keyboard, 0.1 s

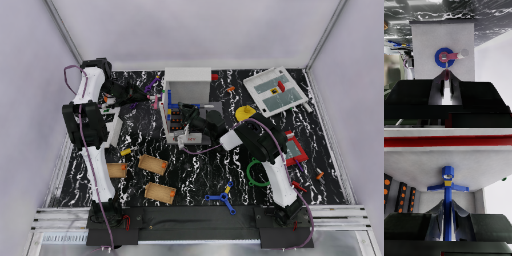R -61 829 602, -87 1 50, 0 -100 1, 18. L -201 787 617, 69 72 3, 0 -5 100, 9. Camera 959, -1 86 52, 100 1 0

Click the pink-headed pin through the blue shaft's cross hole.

R> x18 L> f2 x9
